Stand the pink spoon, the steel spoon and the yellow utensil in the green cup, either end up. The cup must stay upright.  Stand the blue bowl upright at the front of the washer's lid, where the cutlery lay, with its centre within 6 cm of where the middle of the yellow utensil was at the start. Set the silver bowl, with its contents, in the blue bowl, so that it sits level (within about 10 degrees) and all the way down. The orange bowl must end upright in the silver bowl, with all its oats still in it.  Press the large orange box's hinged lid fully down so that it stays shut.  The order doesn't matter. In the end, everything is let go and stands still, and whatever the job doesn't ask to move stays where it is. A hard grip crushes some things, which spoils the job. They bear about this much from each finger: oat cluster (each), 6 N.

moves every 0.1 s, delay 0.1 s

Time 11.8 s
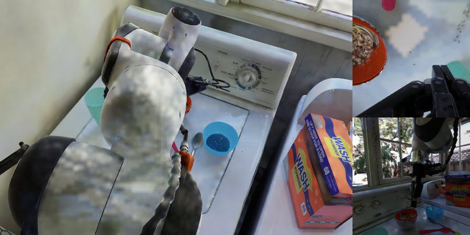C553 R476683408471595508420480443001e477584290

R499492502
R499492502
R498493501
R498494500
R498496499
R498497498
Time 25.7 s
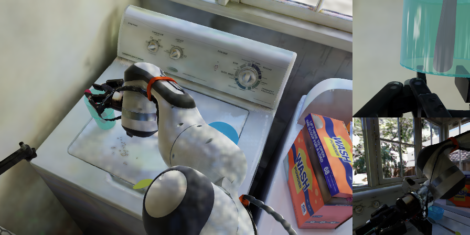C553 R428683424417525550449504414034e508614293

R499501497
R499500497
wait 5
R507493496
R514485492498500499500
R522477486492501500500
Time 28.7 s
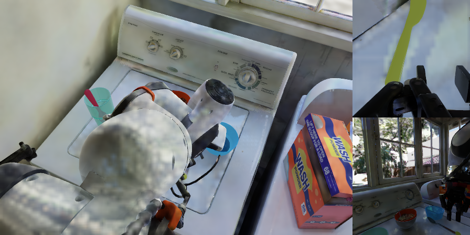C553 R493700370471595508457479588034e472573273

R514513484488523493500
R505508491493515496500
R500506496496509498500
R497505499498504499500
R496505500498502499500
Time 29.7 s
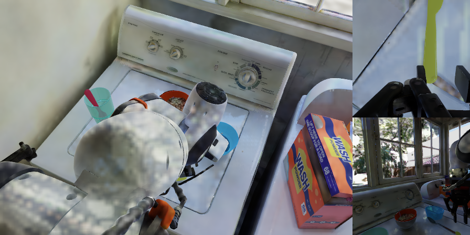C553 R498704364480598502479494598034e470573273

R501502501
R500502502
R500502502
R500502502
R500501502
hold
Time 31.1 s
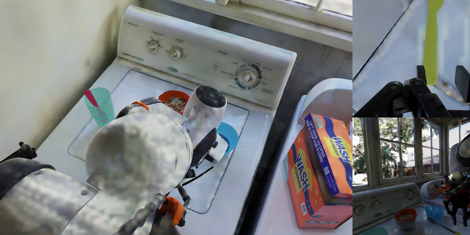C553 R498708365480598502478494597034e473574275

R498532501
R499525501
R499519500
R500512501
R501508501
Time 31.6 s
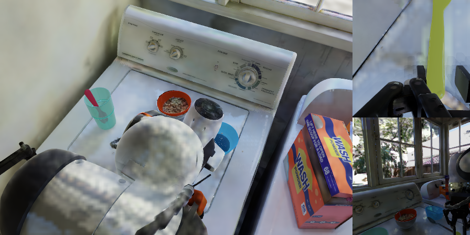C553 R497719366479598502478494597034e479578279

R501506501
R501505501
R501506500
R501506500
R501505500
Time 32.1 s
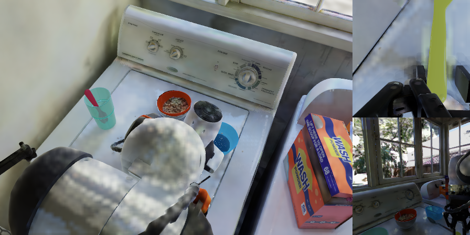C553 R497721366480598502478494597034e480579280

R501503500
R501503500
R501502500
R501503500
R501503500
R501503500500501501467
R500502499500501501467
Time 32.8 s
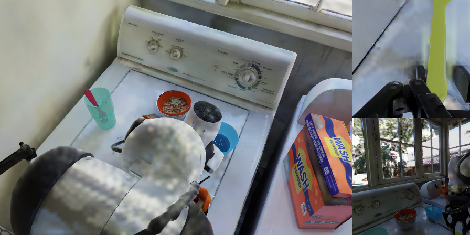C553 R497721366480598502479494598033e480580281

R500502499500500501469
R500500500500500500478
R500500500500500500480
R500500500500500500480
R500500500500500500480
R499490500501499500490
R499480500501497501490
R495470502506488503490
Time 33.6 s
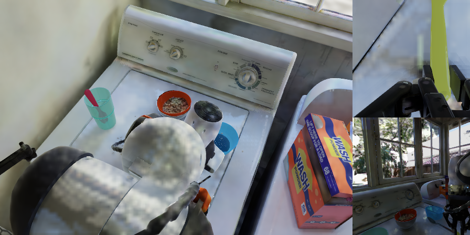C553 R498721366480598502479494598020e480579280

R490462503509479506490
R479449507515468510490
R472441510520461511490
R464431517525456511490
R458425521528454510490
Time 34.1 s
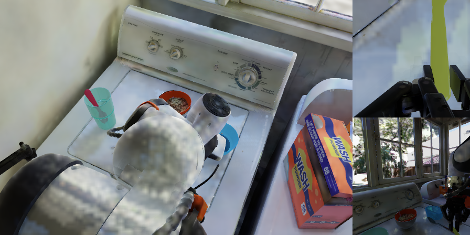C553 R493710372470595510452476584020e478577277

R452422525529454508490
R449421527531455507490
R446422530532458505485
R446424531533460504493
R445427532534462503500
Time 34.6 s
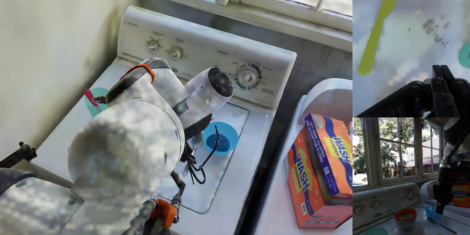C553 R476684385452585523422447534001e471572272

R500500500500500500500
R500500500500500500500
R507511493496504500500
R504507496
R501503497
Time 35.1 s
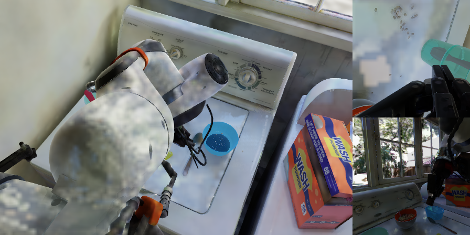C553 R470676390447581526419443515001e469572271

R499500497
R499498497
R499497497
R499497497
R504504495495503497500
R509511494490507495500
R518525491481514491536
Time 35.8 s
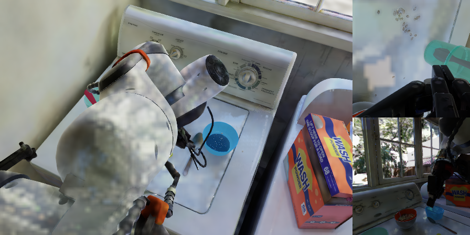C553 R471678390448582525420443518001e470572272

R524536490474521489536
R528547490470527486534
R531553492468530484525
R529550496472529484516
R526546498476527485507
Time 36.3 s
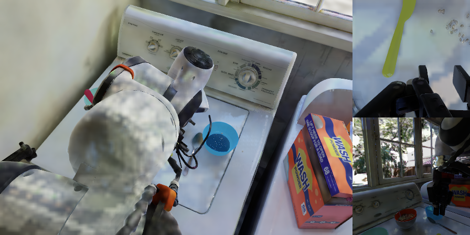C553 R482691383472596506422474557033e472574276

R520536500482521489500
R515528499486516493500
R509517499491509497500
R505510499494505499500
R502505499495502501500
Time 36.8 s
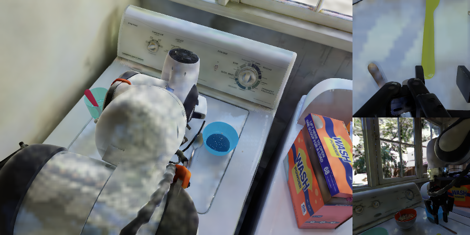C553 R488702383485599494436495577037e476579284

R500504498496500501500
R499504499496500501500
R499505498497499502500
R499505499497499502500
R500504500
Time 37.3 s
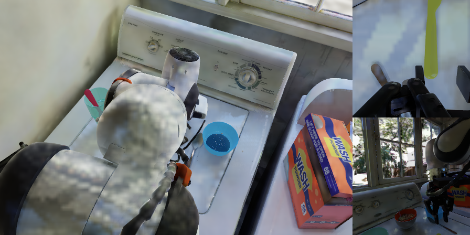C553 R489702383486599491437498578037e476580285

R500503501
hold
hold
hold
R500498499
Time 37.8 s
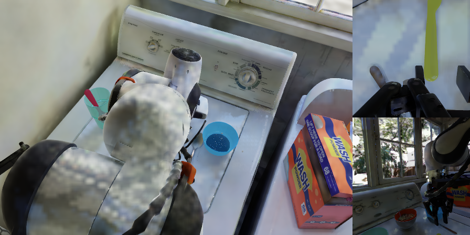C553 R489703383484598490437498578037e477581286

R500498499
R500498498
R500499498
R500499498
R500499498
R501506499
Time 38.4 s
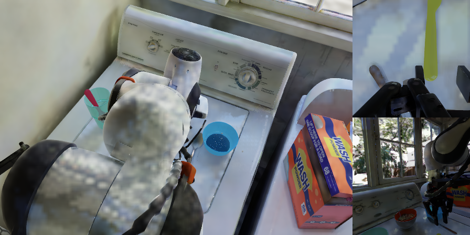C553 R488703383484598490437498577037e477581286

R501514500
R501525501
R501535502
R500539504
R500539505
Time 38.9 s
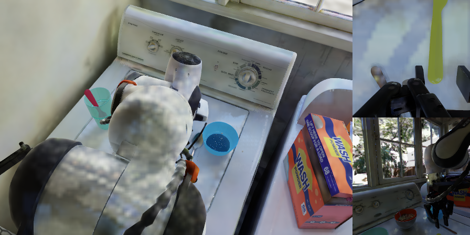C553 R489708382485598488436499577037e479583288

R499532506
R499524506
R499517506502502499500
R499512507502502499500
R499511506502502499500
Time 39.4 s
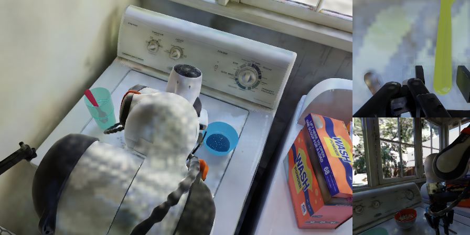C553 R489717382484598488435499576037e482587291

R499511506502503499500
R499512506502503499500
R499512506502503499500
R499511505502503500500
R498509505502503500500
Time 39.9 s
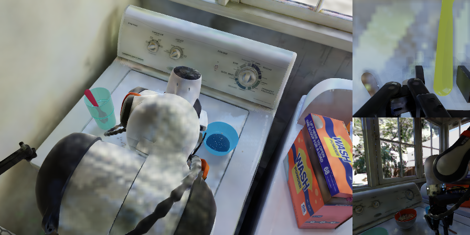C553 R489719383484598489435498576037e482588292

R499507505502503499500
R499506505502503499500
R499506505501503499500
R498506504501503499500
R498505503501502500464
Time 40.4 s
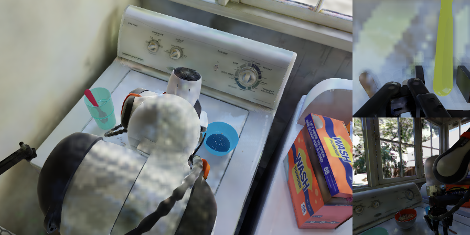C553 R490720383484598489435498576037e482588292

R499504502501502500464
R500502501501501500466
R500500499500501500475
R499500498500500500480
R499500498500500500480
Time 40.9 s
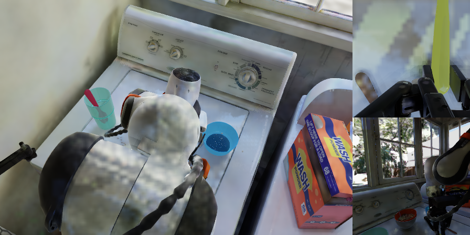C553 R489720384485598490436497577021e482588292

R499500498500500500480
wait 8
R500487498501499500490
R500474497501498501490
R497461499505491505490
R492450501509483510490
R483436504516473515490
R477427507520465518490
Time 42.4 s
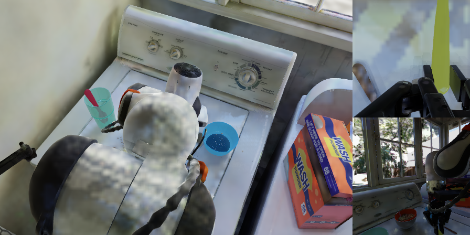C553 R488713386481598496430490571021e481585289

R469420511525461519490
R463416514528460518490
R457416517530461516490
R454417519532462514490
R451419523534463512490
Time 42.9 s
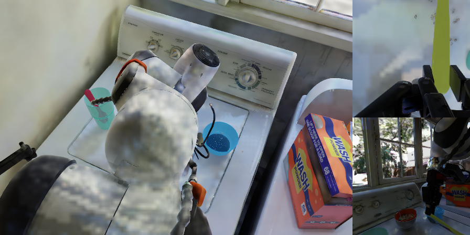C553 R476686393458590513414456525021e479578278

R450419525535465511490
R448420529538466509490
R447420532541467509490
R445424535544468507490
R444428537547470506490
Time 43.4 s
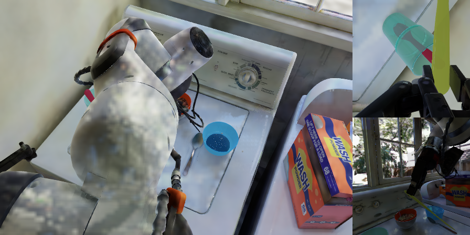C553 R455662403439574529421448467021e475574274

R445438539550473505490
R447447541552475504490
R455461538549479504490
R462472534545483505490
R474480528536487505490
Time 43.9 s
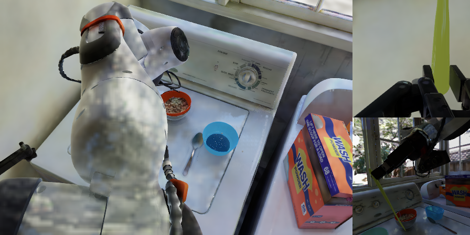C553 R434647415427553542440480422021e478576275

R481483524529491505490
R491482519520495505490
R497480515514497505490
R501478512510499504490
R503477511508500503490
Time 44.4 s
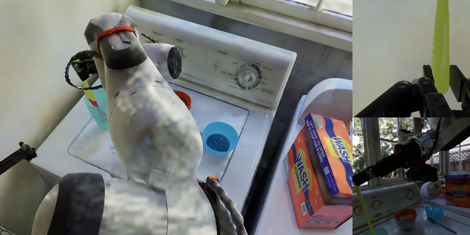C553 R427649419421541546449498414021e488583279

R503476511507500502490
R504476510506500502490
R504480508505500502490
R504486505503500501490
R502493501
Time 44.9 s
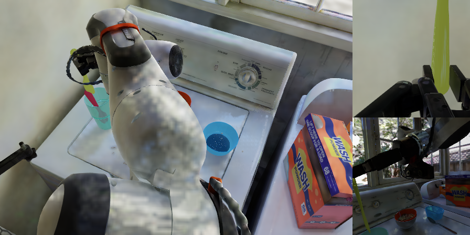C553 R427644421421537548449502414021e489584280

R501498499
R500500497
R500501497
R500501498
R500501499
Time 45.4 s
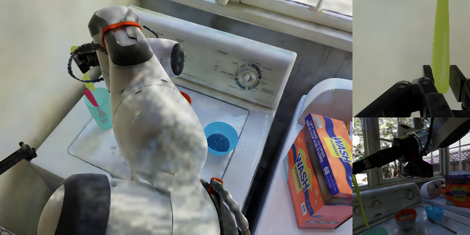C553 R428643422420536549449503414021e489584279

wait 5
R501513500
R501525500501500498490
R502544501
R502559503501500497490
R502568504
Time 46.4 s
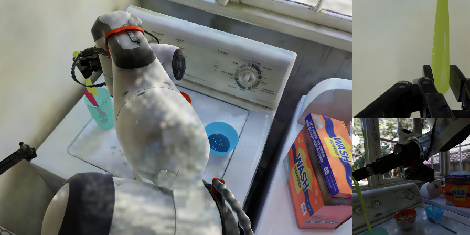C553 R429648421421537548450503414021e490585280

R501571504
R500567504
R500563504
R499552505
R498543504
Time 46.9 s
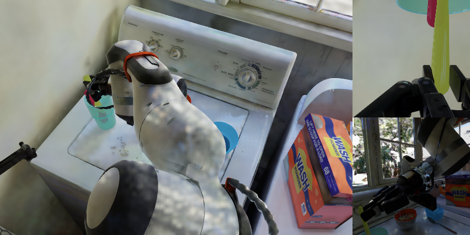C553 R430671420421538548449503414021e497594287

R497535504
R497530505
R497522505
R497516506
R497511506
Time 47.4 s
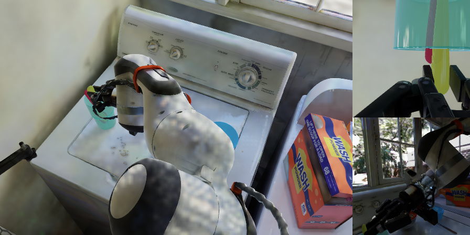C553 R431681420420537548449503414021e501601290

R497508506
R497508506501499498514
R497508505501499498514
R497508505500500498514
R498506504500500499508
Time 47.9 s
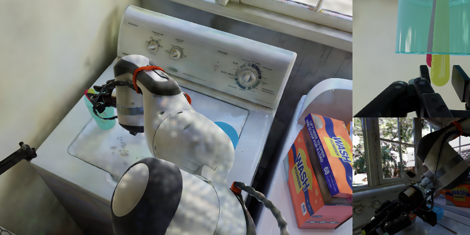C553 R430682421421537548450504414031e501602291

R499503502
hold
hold
R502499499
R501499498
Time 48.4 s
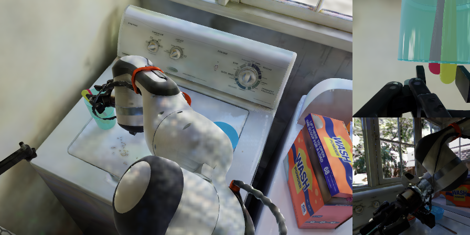C553 R430684422421538548450505414035e501603292

R500499498
R500499498
R500499498
R500499498
R500499498
R500499498
R506491494
R513483490
R520476485495502499500
R524472480491504498500
R530477472482509495500
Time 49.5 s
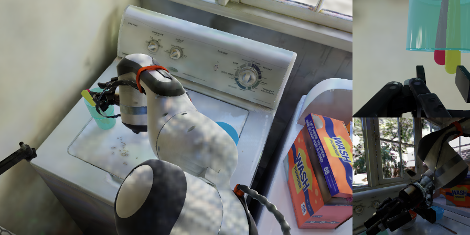C553 R434680422422537550448504415035e501601289

R534484466473514491500
R546498456465521488500
R557509448459526486500
R567522441459530484500
R574529438461533484500
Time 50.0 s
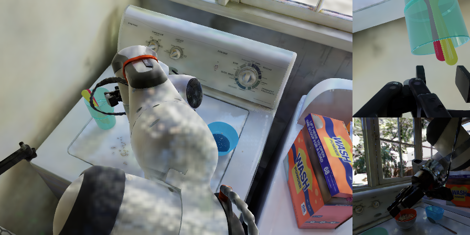C553 R450676413435558549430480431035e489584279

R575534438465535484500
R572536440468535485500
R569538443473536486500
R568538446476537485500
R564538449480537486500
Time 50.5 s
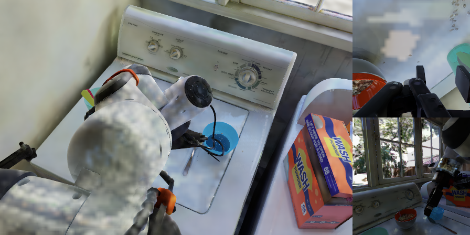C553 R479690393467586539406474478035e472573273

R561536451482536486500
R551530458486532487500
R543524464490529488500
R529517473493522491500
R519511479496517494500
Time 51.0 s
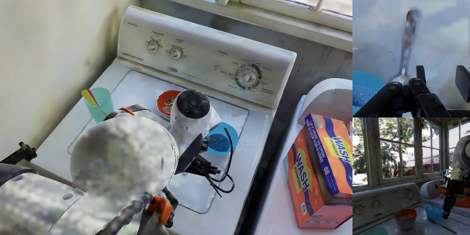C553 R502702378498596527403491524035e470572273

R507506487498510496500
R501503492499505498500
R496501494
R495501495
R495502495
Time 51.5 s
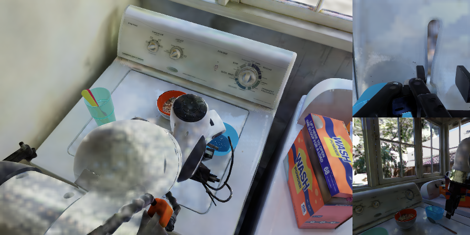C553 R507704375504597524406496535035e470573273

R494502495
R495502496
R497501497
R499500498
hold
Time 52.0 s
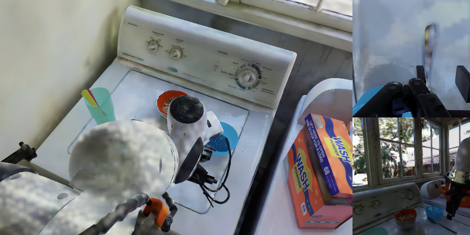C553 R505704374505597524406496535035e469572273

hold
hold
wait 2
R500509502
R500517502
R500527503
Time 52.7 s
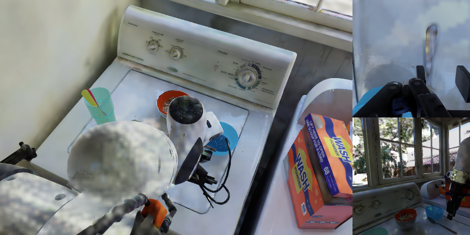C553 R506704373505597524406497535035e469572273

R499536505
R499539506
R499539507
R499532508
R499526508
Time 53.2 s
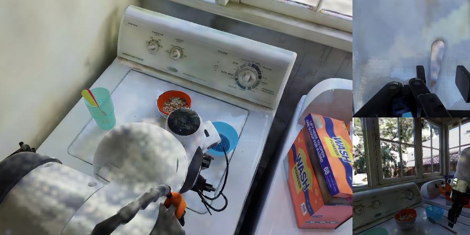C553 R506714372506597524406498535035e474575277

R500518509
R501514510
R502512510
R502512509
R502513509
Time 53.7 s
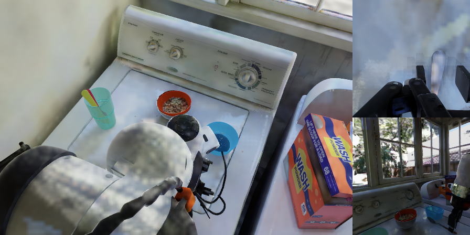C553 R505719372506597524406497535035e476578280

R501513508
R501512508
R501510508
R502508508
R502507508
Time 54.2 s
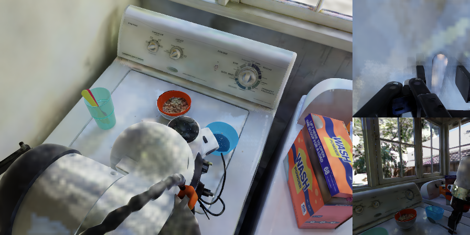C553 R505720372506597524406497535035e477578281

R502507508
R502507507
R501506505500500501466
R500504502500500501466
R499505500499500501468
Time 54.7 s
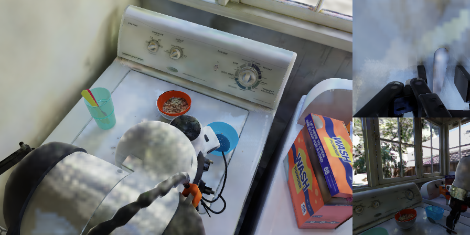C553 R506721375506597525406497535028e478579282

R497505499499500501478
R496506498499500501487
R496506498499500501488
R496506498499500501488
R496506498
R496506498
R496506498
R496506498
R496506498
R496506498
R496506498
R496506498
R495494499
R493482500500500500490
R483468504
R476455506
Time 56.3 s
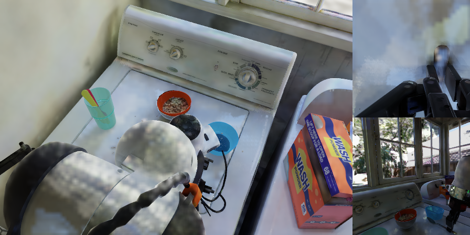C553 R505720376505597525406496534013e477579282

R472444508501507504490
R470438509502512509490
R465432511503521517490
R461429513505527524490
R456426517504529529490
